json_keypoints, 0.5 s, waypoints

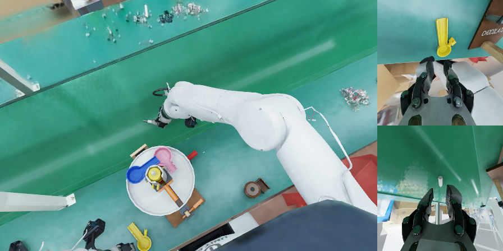R 562 -29 42, 25 34 -91, -80 60 0, 30. L 168 242 79, -9 -31 -95, 22 -93 28, 20. Camera 216 4 910, 29 -14 -95, -44 -90 0
{"right": {"points": [532.0, -69.4, 151.2, 582.1, -44.2, 42.2, 541.9, -14.2, 42.3]}, "left": {"points": [178.8, 278.9, 192.8, 172.1, 223.2, 84.8, 163.3, 260.8, 73.4]}}

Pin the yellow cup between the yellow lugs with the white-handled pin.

{"right": {"points": [532.2, -69.3, 151.3, 582.4, -44.4, 42.2, 541.6, -13.8, 42.4]}, "left": {"points": [173.1, 277.8, 173.1, 165.7, 222.1, 65.3, 157.5, 258.3, 54.1]}}
